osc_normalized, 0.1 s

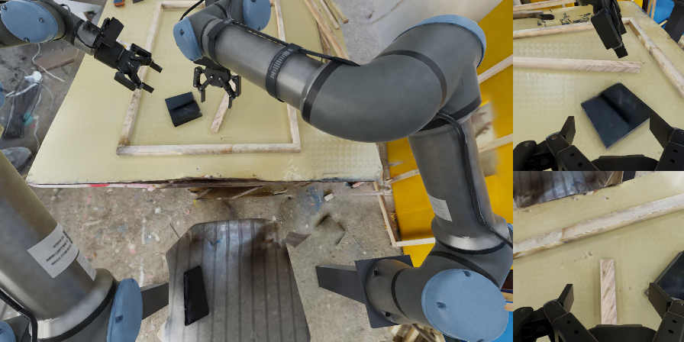R 593 50 63, -50 16 -85, 34 94 -2, 87. L 683 236 86, -19 -76 -62, -98 20 5, 87. Camera 116 -9 648, 37 -8 -93, -9 -99 5

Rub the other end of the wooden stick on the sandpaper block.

[-0.001, 0.000, 0.023, -0.004, -0.017, 0.007, -1.00, 0.002, 0.003, 0.017, 0.000, 0.000, 0.000, -1.00]
